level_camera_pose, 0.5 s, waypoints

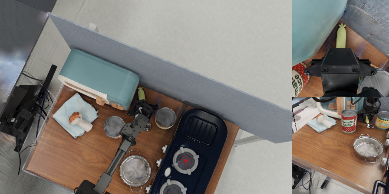R -8 1427 188, 2 94 34, 97 -10 23, 20. Camera 1444, 0 99 16, 100 0 0
R498857297502594534597490523020

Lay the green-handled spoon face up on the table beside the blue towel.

R499843290502594533596490524000
